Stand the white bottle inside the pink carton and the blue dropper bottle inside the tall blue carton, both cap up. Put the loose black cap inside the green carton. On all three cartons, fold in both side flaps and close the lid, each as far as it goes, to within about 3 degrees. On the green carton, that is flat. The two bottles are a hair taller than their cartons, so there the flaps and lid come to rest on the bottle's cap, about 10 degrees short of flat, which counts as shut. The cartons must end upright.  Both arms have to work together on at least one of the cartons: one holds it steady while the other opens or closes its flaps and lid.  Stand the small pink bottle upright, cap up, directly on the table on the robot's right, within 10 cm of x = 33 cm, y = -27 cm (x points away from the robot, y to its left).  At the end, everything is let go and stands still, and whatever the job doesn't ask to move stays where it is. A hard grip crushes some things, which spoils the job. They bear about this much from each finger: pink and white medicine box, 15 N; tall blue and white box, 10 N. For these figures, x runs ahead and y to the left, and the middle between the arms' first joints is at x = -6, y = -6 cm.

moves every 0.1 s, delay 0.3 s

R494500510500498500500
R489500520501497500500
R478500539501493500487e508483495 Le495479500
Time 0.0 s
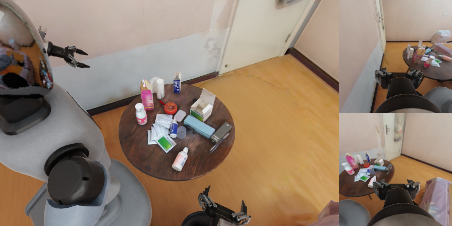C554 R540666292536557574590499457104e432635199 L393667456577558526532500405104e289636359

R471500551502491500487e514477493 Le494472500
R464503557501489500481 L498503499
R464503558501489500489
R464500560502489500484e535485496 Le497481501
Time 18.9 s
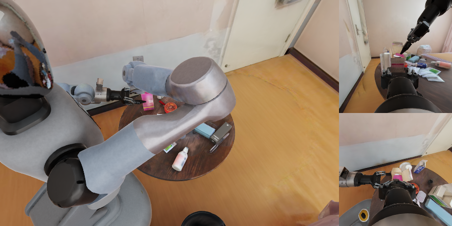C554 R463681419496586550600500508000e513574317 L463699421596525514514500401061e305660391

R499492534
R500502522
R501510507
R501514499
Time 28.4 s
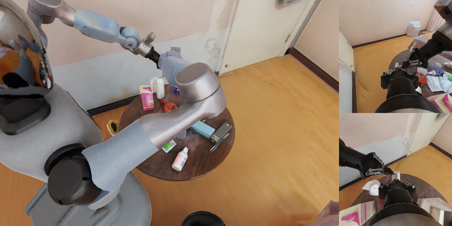C554 R505691447511582556598500481000e516589326 L505686452576564486482500402000e371593445

L493495504
L482487498
R502499504501500500514 L469478495
R502499509501500500507 L462475492
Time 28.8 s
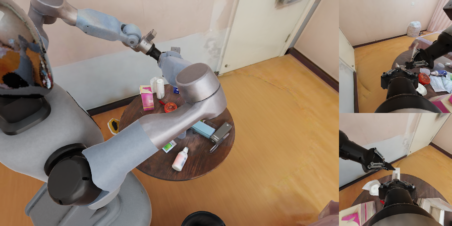C554 R505692447511582556598500481000e516590326 L505685457575564486482500402000e370592445

R501499508500500500514 L466479494
R498500504500500500509 L473485494e464504493
R497500501500500500517 L486492497e480505497
R497500500500500500512 L497495498
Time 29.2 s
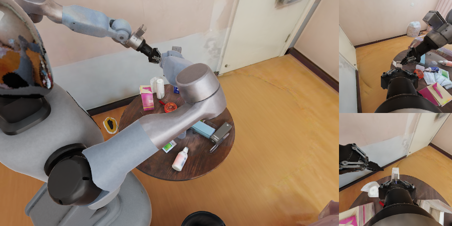C554 R506691449512582556598499480008e516590327 L492677455576564486482500402000e357591443

R496495500500500500510e502501498 L502497498
R496489500500499500505e501498497
R497490500500499501512
R499494500500500500511
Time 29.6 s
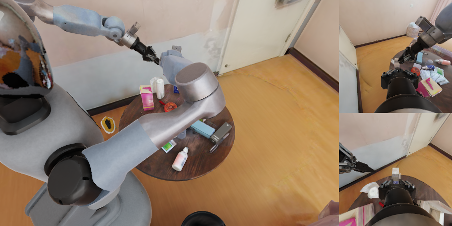C554 R506691449512582556598499480025e516590327 L488675455576564486482500402000e351592442

R499497501500500500508
R498498501
R498498501
R498498501
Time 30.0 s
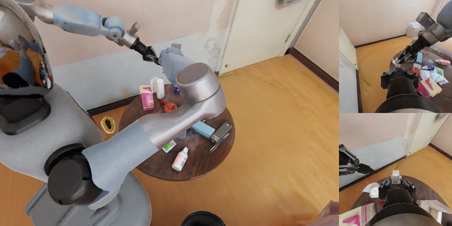C554 R506688449512582556598499480037e516590326 L488675454576564486482500402000e351592442

R498498501
R498498501
R498498501
R498499501
hold
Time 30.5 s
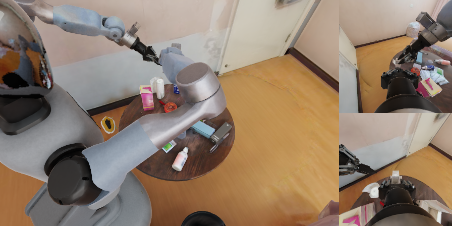C554 R506688449512582556598499480038e516589326 L488675454576564486482500402000e351592442

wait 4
R499490495
R498480490
R498474481
R498475475499500501500
R497493463495498503500
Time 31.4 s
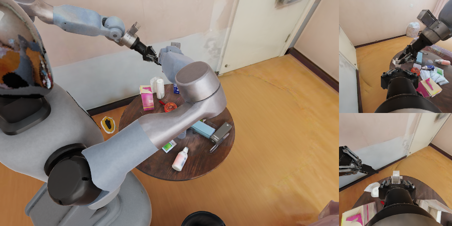C554 R505684448511582556598499481038e516587324 L488675454576564486482500402000e351592442

R498508455492497504500e504484475
R498524444490496505500e503485475
R499527441489496505500
R500530438488496506500
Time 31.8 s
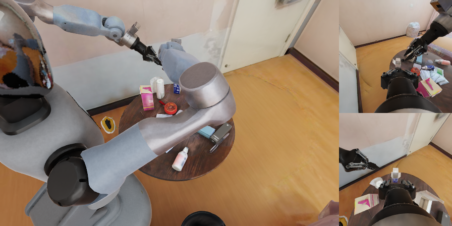C554 R503680435507586551598502483038e518581315 L488675454576564486482500402000e351592442

R499530440489496506500
R500529441489497506500e498487483
R498529441489497506500e494483489
R502521456492497503500
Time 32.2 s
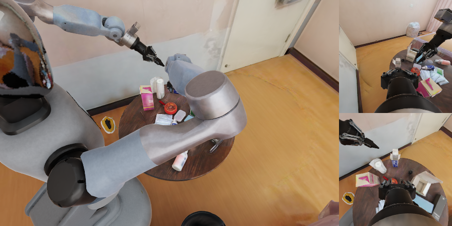C554 R503691411497593538599508488038e520578305 L488675454576564486482500402000e351592442

R501516468494498502500
R500508484497499501500e495492501
R500504493e494491504
hold
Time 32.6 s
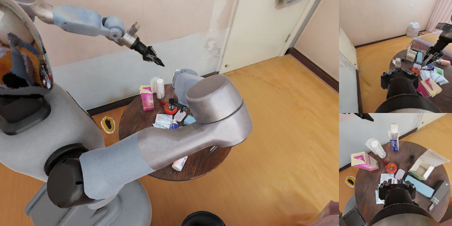C554 R503699394490596526599513491038e520574301 L488675454576564486482500402000e351592442

hold
hold
hold
hold
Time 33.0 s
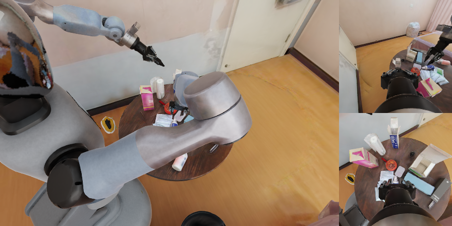C554 R503700392489596525599513491038e518573304 L488675454576564486482500402000e351592442

hold
R498508500496500501500
R497516501493500501500
R498523503491500501494e485498542
R500525503490499501494e480498547
R504521503494499499494
R504518503
R500516501e494504515
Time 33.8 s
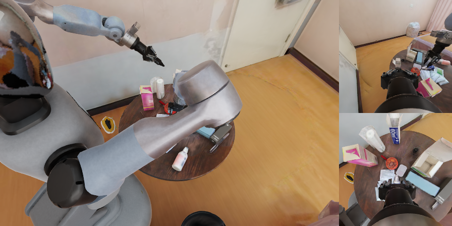C554 R500708393487598513599514491033e515574313 L488675454576564486482500402000e351592442

R498515501e492502517
R500508500499500500469
R502502500499501500469
R501501500499500500479
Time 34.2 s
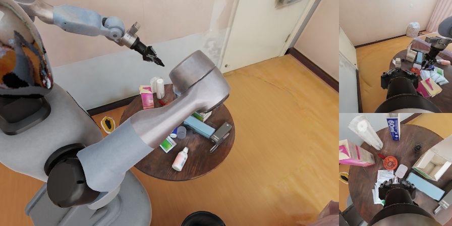C554 R500714394488599512599514491031e512575321 L488675454576564486482500402000e351592442

R501501500500500500483
R501501500500500500483
R500501500500500500483
hold
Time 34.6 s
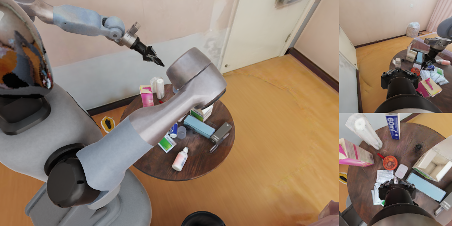C554 R501715394487599511599514490018e511574322 L488675454576564486482500402000e351592442

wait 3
R501489500504501499490
R501477501508501499490
R500462507516502497490
R500456514522502495490
R497454515525502495490
R497456516526502495490
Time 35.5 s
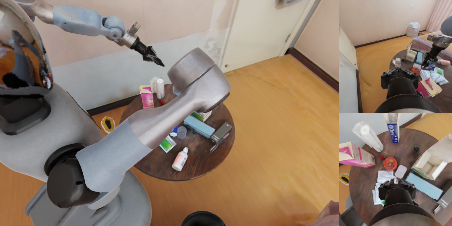C554 R502707396491597524599512490018e512570314 L488675454576564486482500402000e351592442

R496459519526502495490
R496461522527502495490
R497464525527503495490
R498468527526503495490
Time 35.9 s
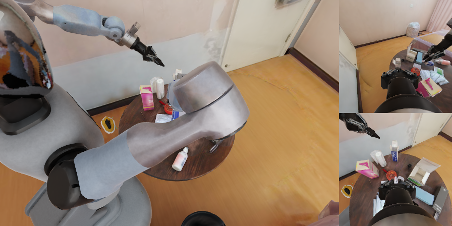C554 R503689404500581558599507490018e515566297 L488675454576564486482500402000e351592442

R497473531525503495490
R498475534526504495490
R498477536526503495490e516539526
R499479537525503495490e516548528
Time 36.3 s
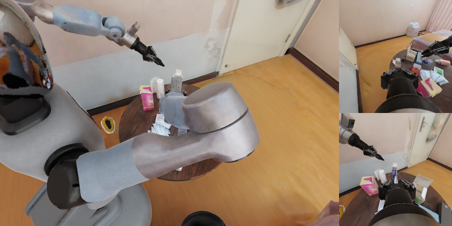C554 R504674417510552585599503487018e519572294 L488675454576564486482500402000e351592442

R503477539526505495490
R501477540527504495490
R503484541521503496490e505556530
R508492540516503497490e505560518
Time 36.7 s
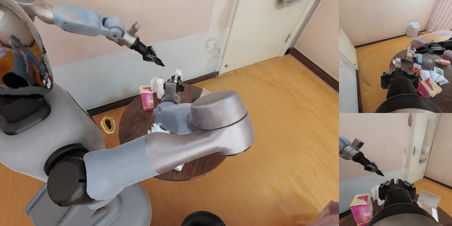C554 R504663432518515597598500482018e524588304 L488675454576564486482500402000e351592442

R510497534509503498490
R509505528503502500490
R505502516e501519500
R503500506e503515494
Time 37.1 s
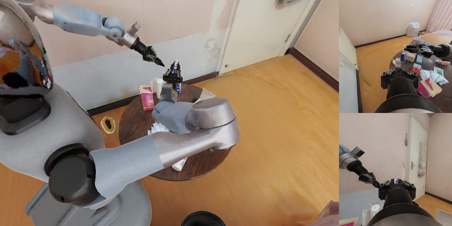C554 R505659447521491597598500479018e525606314 L488675454576564486482500402000e351592442

R504500499
R502498500
R501498500
R501498500
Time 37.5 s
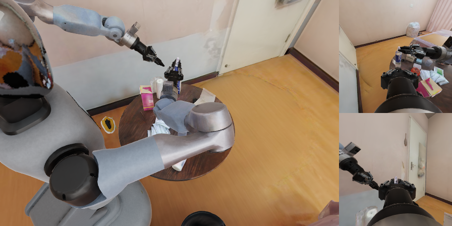C554 R506660451521490597598500479018e525612316 L488675454576564486482500402000e351592442

R501498500
R501498500
R501498501
R500498501
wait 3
R500506500
R499512500501500499490
R498517500e502530493
R499519500e503536487
R504517499
R502515500
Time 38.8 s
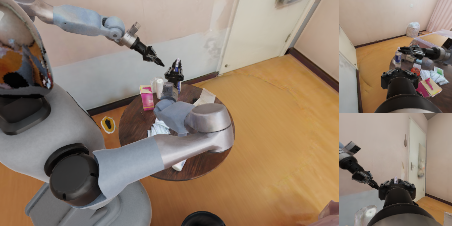C554 R505663451520489597598499480018e525616316 L488675454576564486482500402000e351592442

R500521500e498527495
R498530500e496534495
R503538498
R503535499
